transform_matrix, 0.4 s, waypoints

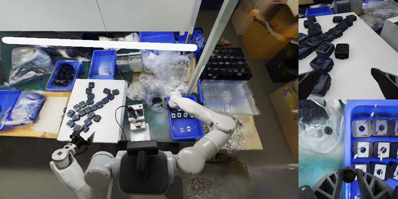R 419 -212 116, 16 2 -99, 1 -100 -2, 21. L 256 405 183, 77 -32 -56, -39 -92 -1, 82. Camera -21 -28 1197, 45 -1 -89, -5 -100 -1
right matrix: 0.987 0.013 0.158 0.419 0.010 -1.000 0.017 -0.212 0.158 -0.015 -0.987 0.116; gripper: 0.021
left matrix: 0.512 -0.385 0.768 0.256 -0.221 -0.923 -0.316 0.405 0.830 -0.008 -0.557 0.183; gripper: 0.082

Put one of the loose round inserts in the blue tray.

right matrix: 0.991 0.001 0.136 0.340 0.001 -1.000 -0.003 -0.299 0.136 0.003 -0.991 0.041; gripper: 0.010
